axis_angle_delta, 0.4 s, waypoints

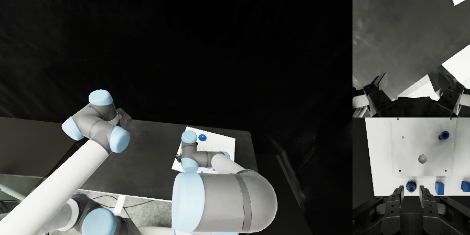R 359 -109 55, 0 0 -100, -27 -96 0, 27. L 336 247 307, 3 0 -100, -68 -74 -2, 85. Camera -127 -43 964, 70 1 -71, 3 -100 3

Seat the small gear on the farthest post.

right position: 0.0 0.0 -1.0; rotation: 0.63 -0.14 0.76 0.4; gripper: 2.7
left position: 0.0 0.0 0.0
